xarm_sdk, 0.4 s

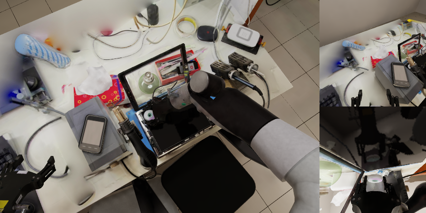R 465 -231 54, 3 65 -76, -98 16 11, 44. L 405 72 242, 66 -26 -71, -36 -93 0, 69. Camera 325 -200 756, 22 -11 -97, -32 -95 3
right.set_servo_cartesian([465.0, -230.5, 53.8, 172.0, 40.0, -104.7])
right.set_gripper_position(536)
left.set_servo_cartesian([404.8, 72.1, 241.8, 179.7, -45.0, -21.1])
left.set_gripper_position(840)

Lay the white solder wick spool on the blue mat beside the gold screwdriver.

right.set_servo_cartesian([464.9, -253.5, 54.2, 171.2, 39.7, -113.3])
right.set_gripper_position(344)
left.set_gripper_position(850)
